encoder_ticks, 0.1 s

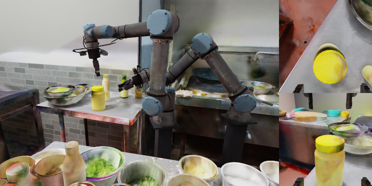R joints 149 -50 100 -204 -63 -192, 191 541 185, 3 92 -40, 100 -3 0, 87. L joints 141 -93 99 -92 -95 134, 195 675 282, 2 -13 -99, 99 13 0, 87. Camera -1080 583 539, 95 -14 -29, -14 -99 1
3741,1481,3183,-273,1330,-133,87,3657,996,3176,1003,965,3576,87

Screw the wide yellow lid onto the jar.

3730,1447,3220,-276,1340,-138,88,3657,990,3139,1042,964,3577,88
